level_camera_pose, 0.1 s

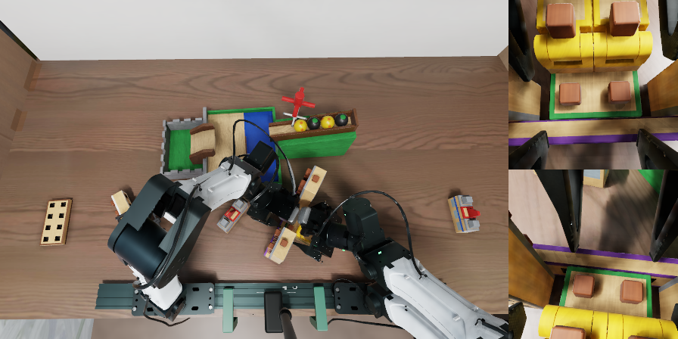R 112 754 113, -71 64 29, 37 0 93, 89. L 62 761 147, 57 76 -31, -49 2 -87, 57. Camera 806, -2 94 34, 100 2 0
R528688278429564529537500593089 L516690287557576469451502413057

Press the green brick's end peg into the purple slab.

R530689281433566533541496591089 L515690287557576469450502413056
